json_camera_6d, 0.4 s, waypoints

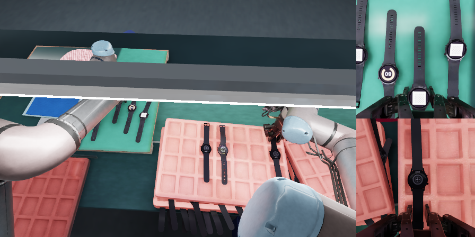R 396 84 874, 0 55 84, -99 -10 7, 28. L -284 -94 1047, 0 55 84, -100 -8 6, 43. Camera 899, 0 -54 -84
{"right": {"position": [0.396, 0.084, 0.874], "rotation": [-0.124, 0.832, -0.541, -0.992, -0.101, 0.072], "gripper": 0.028}, "left": {"position": [-0.284, -0.094, 1.047], "rotation": [-0.098, 0.834, -0.543, -0.995, -0.081, 0.055], "gripper": 0.043}}

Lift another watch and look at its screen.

{"right": {"position": [0.397, 0.084, 0.873], "rotation": [-0.127, 0.832, -0.540, -0.992, -0.103, 0.074], "gripper": 0.000}, "left": {"position": [-0.284, -0.092, 1.048], "rotation": [-0.093, 0.836, -0.541, -0.996, -0.076, 0.054], "gripper": 0.053}}
